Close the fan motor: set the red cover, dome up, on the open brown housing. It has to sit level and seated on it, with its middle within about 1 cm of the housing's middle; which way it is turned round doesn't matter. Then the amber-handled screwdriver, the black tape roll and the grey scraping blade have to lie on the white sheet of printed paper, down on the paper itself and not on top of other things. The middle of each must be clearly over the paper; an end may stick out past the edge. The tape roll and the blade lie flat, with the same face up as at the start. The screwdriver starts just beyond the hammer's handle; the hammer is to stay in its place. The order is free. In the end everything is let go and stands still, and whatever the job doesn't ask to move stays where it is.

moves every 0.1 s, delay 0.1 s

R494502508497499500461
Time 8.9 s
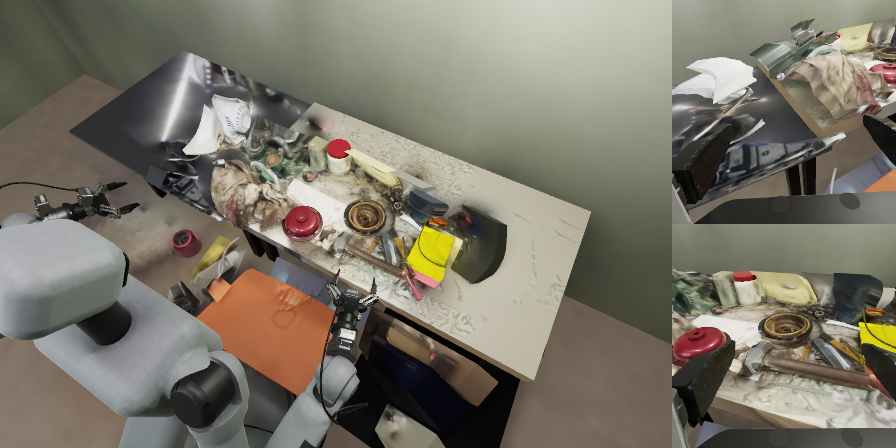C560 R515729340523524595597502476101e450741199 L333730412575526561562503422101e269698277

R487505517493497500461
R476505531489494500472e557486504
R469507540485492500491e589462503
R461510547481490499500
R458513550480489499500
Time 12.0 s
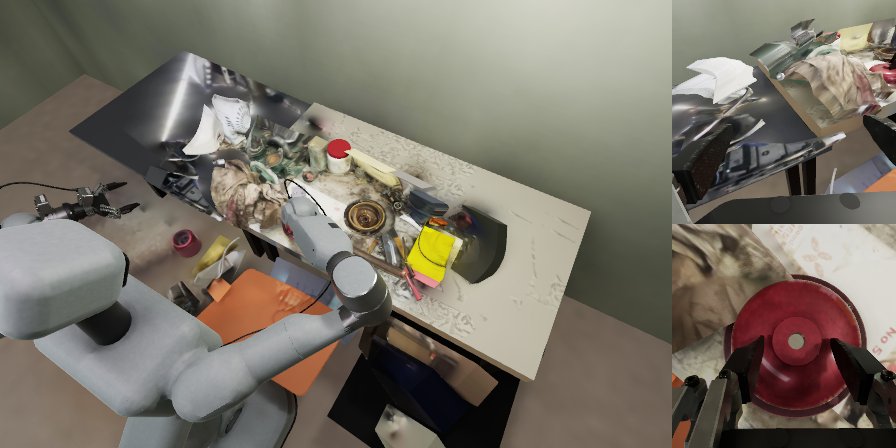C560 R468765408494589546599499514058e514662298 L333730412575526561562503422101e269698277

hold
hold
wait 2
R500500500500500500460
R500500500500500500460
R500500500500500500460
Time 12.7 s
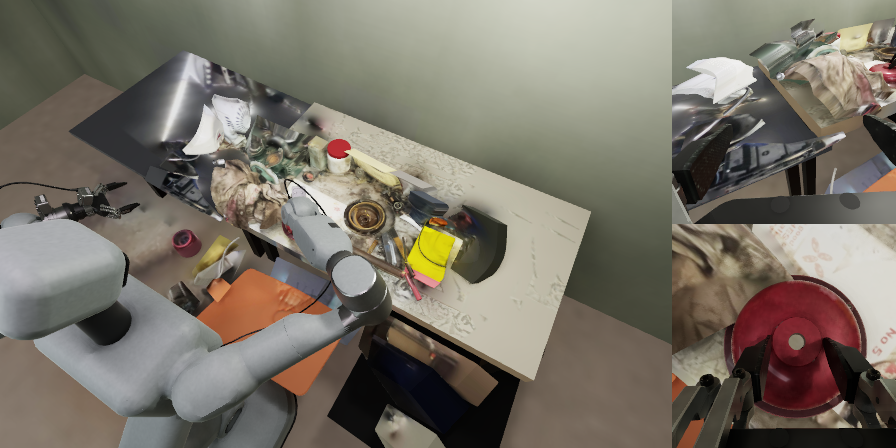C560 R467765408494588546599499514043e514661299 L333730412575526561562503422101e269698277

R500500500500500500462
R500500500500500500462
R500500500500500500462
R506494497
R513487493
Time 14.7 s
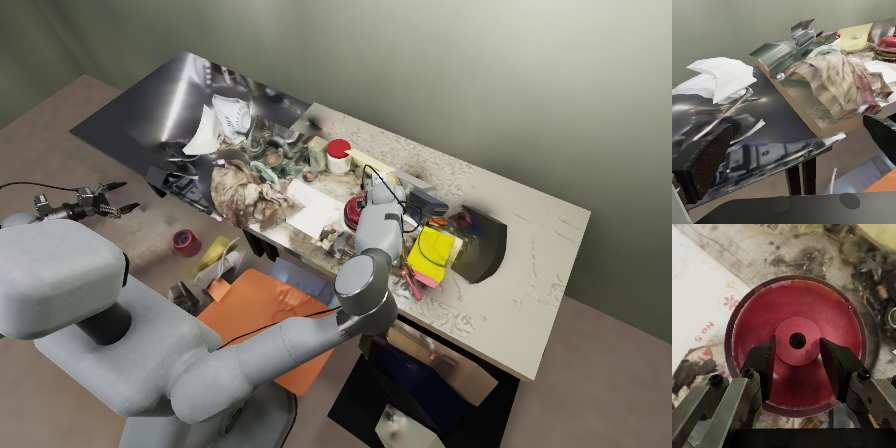C560 R526755411493589546599500514039e513652294 L333730412575526561562503422101e269698277

R502510501
R502505501
Re497496504
Re497496504
hold
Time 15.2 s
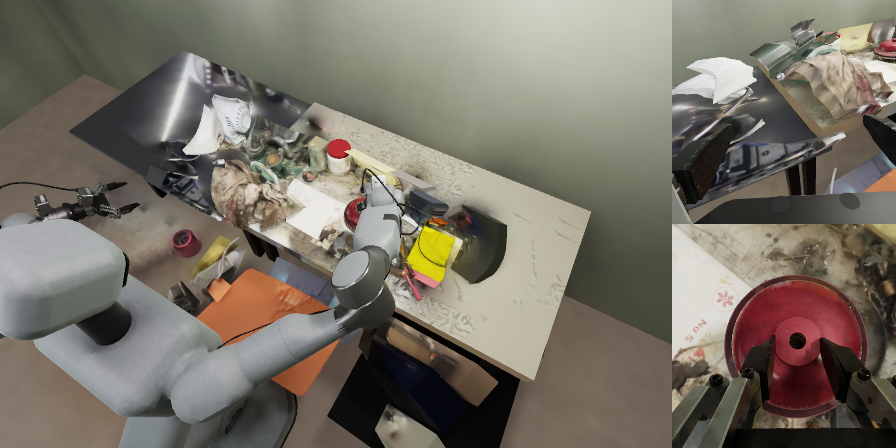C560 R526758412494588546599500514039e512652296 L333730412575526561562503422101e269698277

hold
hold
R500501499500500500518
R500500499500500500518
R500491499500500500515
R500481499500500500505e493482499
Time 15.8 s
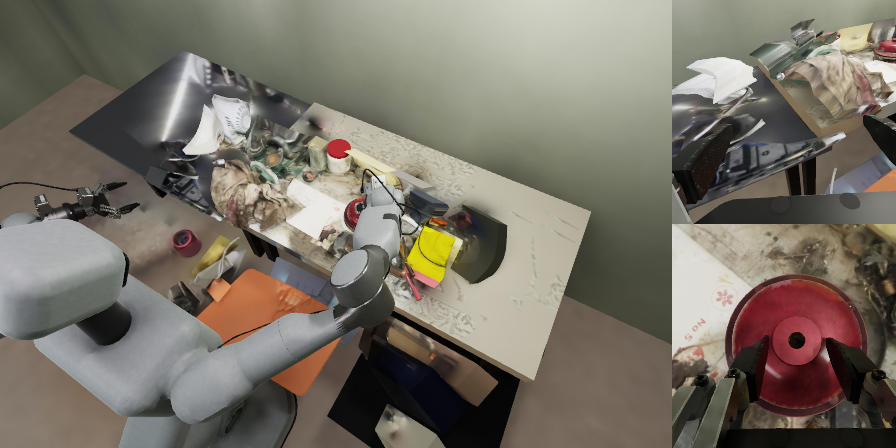C560 R526757411494589546599500514055e512650293 L333730412575526561562503422101e269698277

R499483485502508500500e499477481
R498492471503516499500
R490502459502518500500
R485502459502518500500
R485501460503519501500
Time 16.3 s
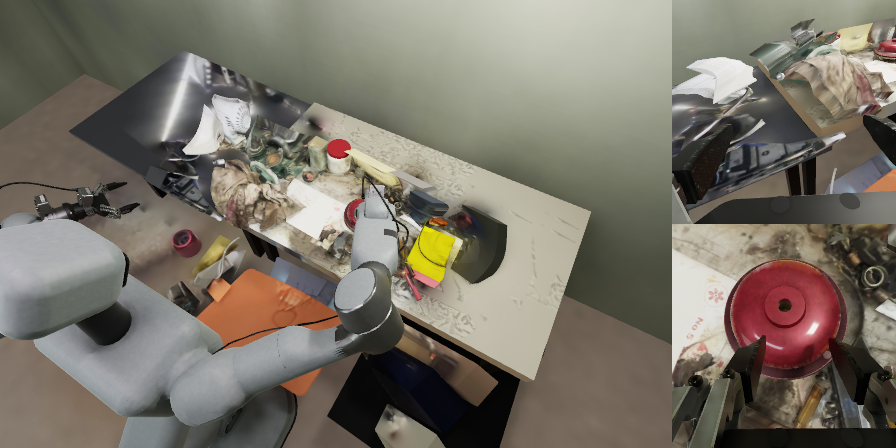C560 R528752400508586550599498489056e514644282 L333730412575526561562503422101e269698277

R487502460503519501500
R488504459503518500500e504499468
R489505460503518500500
R494516466502516500500
R499526473502513500500
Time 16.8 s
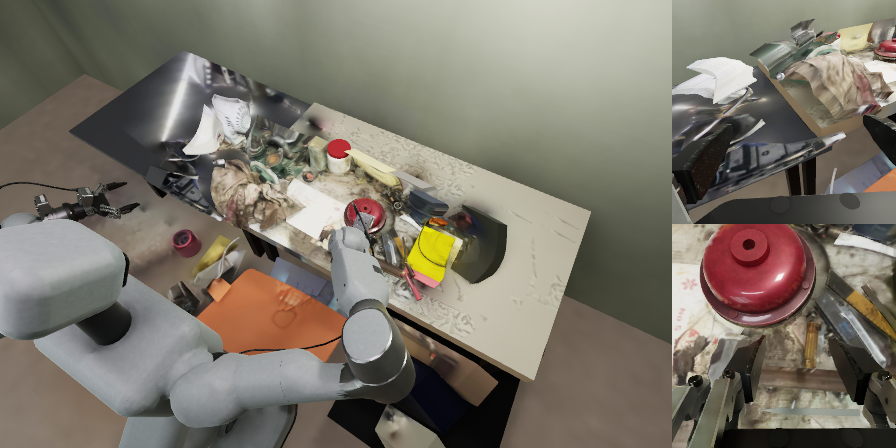C560 R526754381527583549589499454056e517644265 L333730412575526561562503422101e269698277

R501528481500508501500e508519496
R501524487499504501500e507517498
R501510497
R500503499
hold
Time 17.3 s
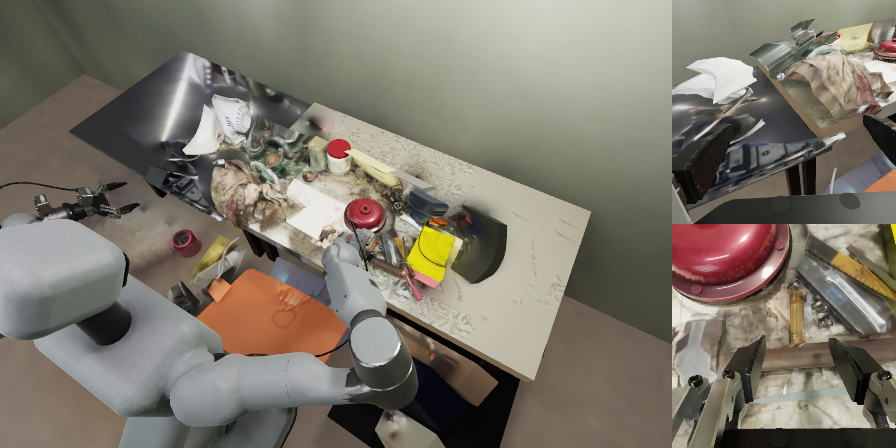C560 R527763374532582547583500444056e519649264 L333730412575526561562503422101e269698277

hold
hold
R502506503500499500473
R504512506500498500473
R507519509499498501482
R509522511499498501495
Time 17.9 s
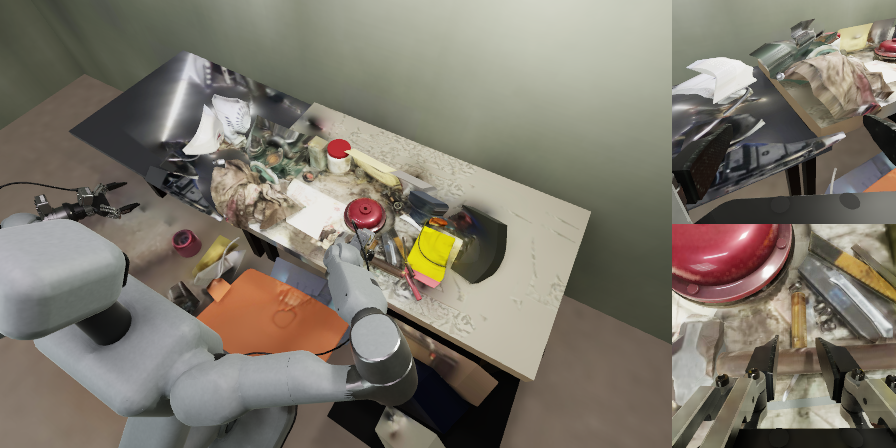C560 R528766376531582548584500446032e520651266 L333730412575526561562503422101e269698277

R508520510
R506516508
R504512507e502510508
R504510506e502510506
R502506503
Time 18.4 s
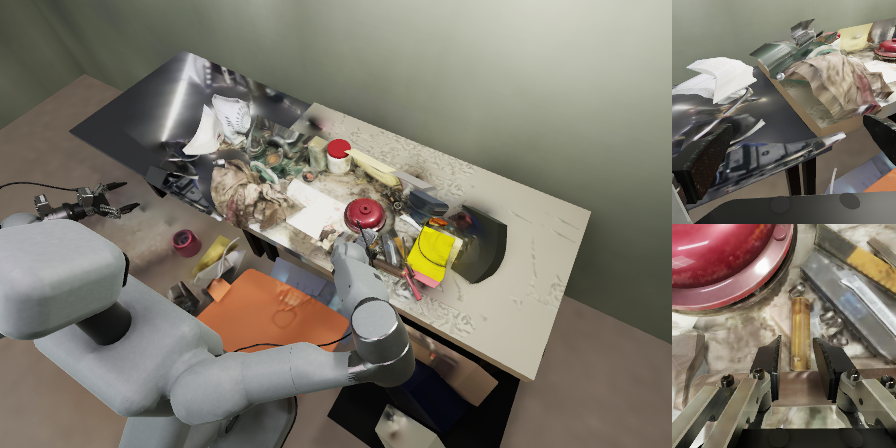C560 R531774380530583547585500447029e520654272 L333730412575526561562503422101e269698277

R500502501
R498500502
R498500501
hold
hold
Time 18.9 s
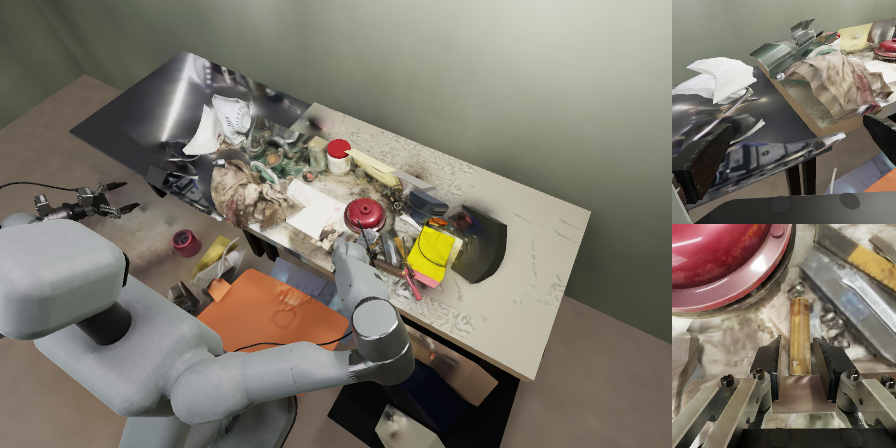C560 R531775381530583547585500447029e521655273 L333730412575526561562503422101e269698277

hold
R499500501500499500471
R499500501500499500471
R500500500500500500482
R500500500500500500484
R500500500500500500484
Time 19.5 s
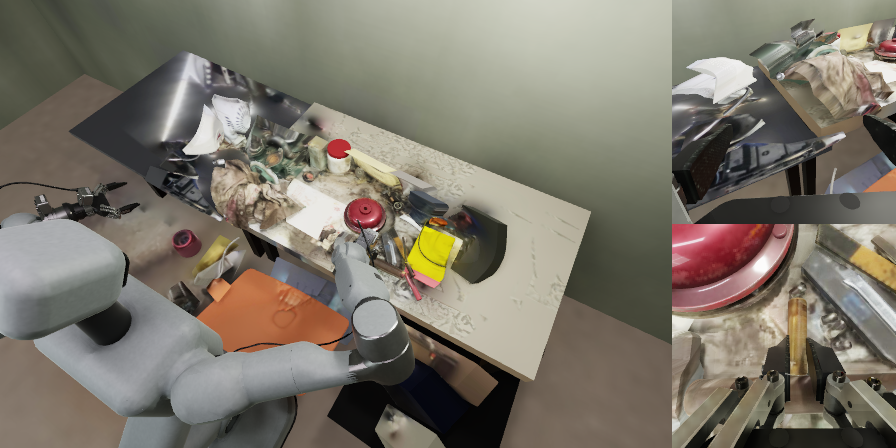C560 R531775381529583547585500448017e520656273 L333730412575526561562503422101e269698277

R500500500500500500484
R503499499501504499490
R506498499501508499490
R505498501502510498490
R506496504504510497490
R504497505505508497490
R505496507505506496490
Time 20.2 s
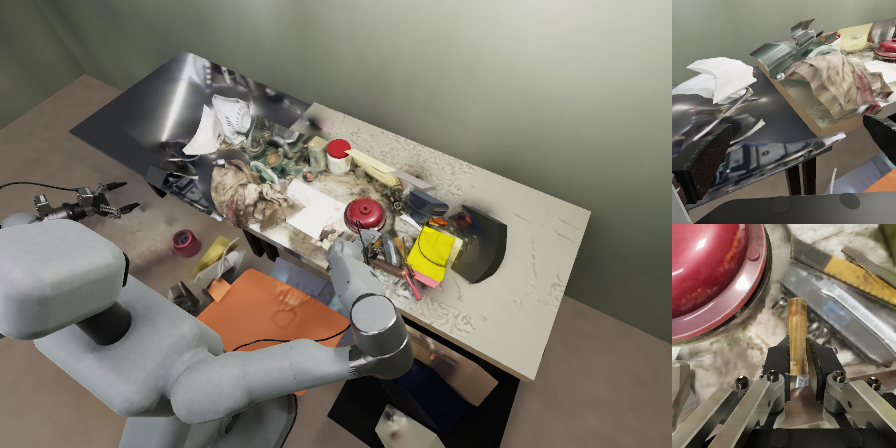C560 R535773381540579546576500435017e520657276 L333730412575526561562503422101e269698277

R505495508505504495490
R505493509506502494490
R504492509507500494490e502509500
R504492509507499493490e503509499
R504490509505496495490
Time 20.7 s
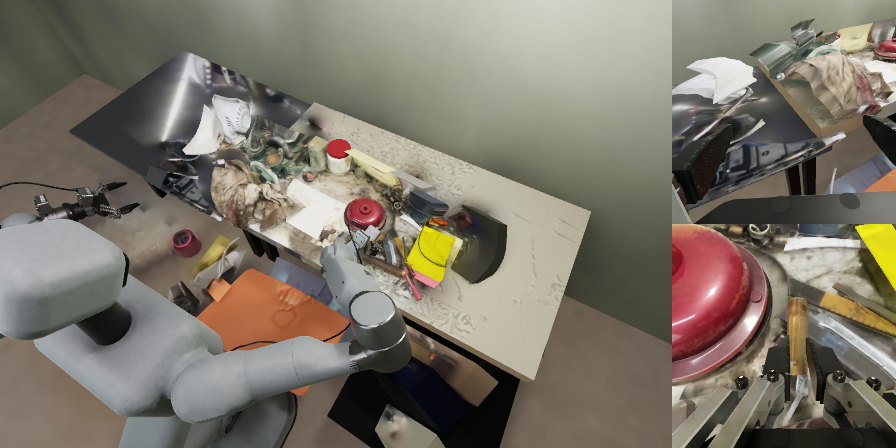C560 R539769386550568553573500431017e521659278 L333730412575526561562503422101e269698277

R503488510504493497490
R505482508501489500490
R504480506496485502490
R503470507495483503490
R497465507494481503490e499487471
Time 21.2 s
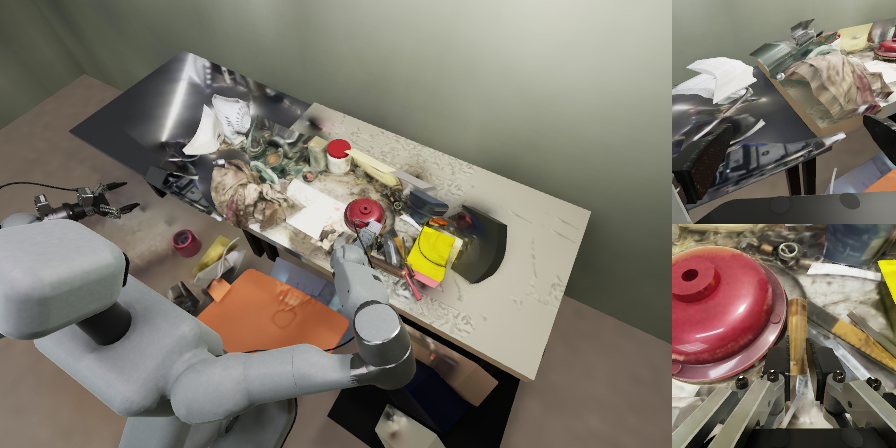C560 R538762390538569562586499449017e521656271 L333730412575526561562503422101e269698277

R485460510494479501490e498488477
R473457514496477500490
R461470526497475500490
R457486533496476499490
R452498537494476499490
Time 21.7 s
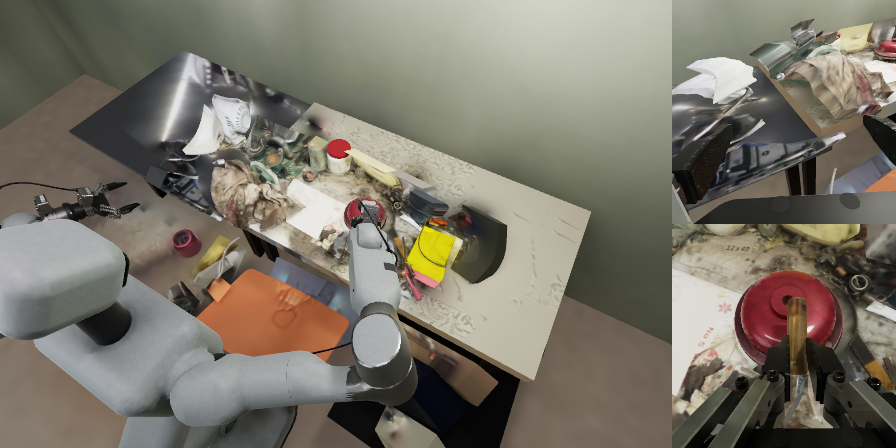C560 R523747398508576564599498490017e519650267 L333730412575526561562503422101e269698277

R452502538494476500490e491501548
R454505539495477500490e489507550
R455507539496478500490
R460520535496482500490
R468531532497487500490
